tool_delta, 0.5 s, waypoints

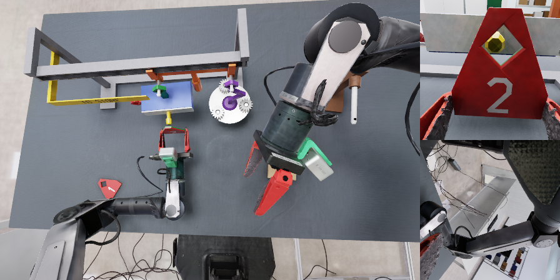R 47 338 -25, -38 45 -81, 3 -87 -50, 97. L -157 614 115, -4 2 100, 100 -2 4, 72. Camera 717, -7 99 15, 100 7 0

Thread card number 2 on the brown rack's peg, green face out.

R500500500500500500501 L499499499500500500484
